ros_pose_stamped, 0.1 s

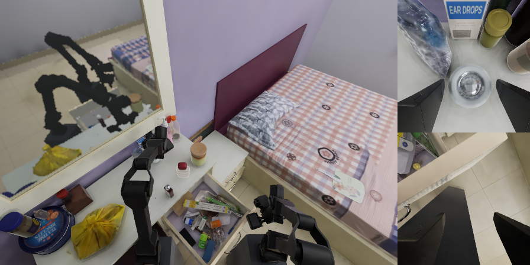R 141 -263 -51, 10 2 -100, 25 -97 1, 56. L 451 276 51, 39 35 -85, 67 -74 0, 59. Camera -97 46 885, 64 -1 -77, -2 -100 0
right_pose: {position: {x: 0.1412, y: -0.2631, z: -0.0513}, orientation: {x: -0.991, y: -0.128, z: -0.049, w: 0.003}}
right_gripper: {position: 0.0555}
left_pose: {position: {x: 0.4506, y: 0.2759, z: 0.0510}, orientation: {x: -0.898, y: -0.344, z: -0.254, w: 0.100}}
left_gripper: {position: 0.0594}

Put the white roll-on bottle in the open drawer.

right_pose: {position: {x: 0.1414, y: -0.2632, z: -0.0512}, orientation: {x: -0.991, y: -0.128, z: -0.049, w: 0.003}}
right_gripper: {position: 0.0557}
left_pose: {position: {x: 0.4528, y: 0.2781, z: 0.0445}, orientation: {x: -0.899, y: -0.343, z: -0.252, w: 0.100}}
left_gripper: {position: 0.0593}
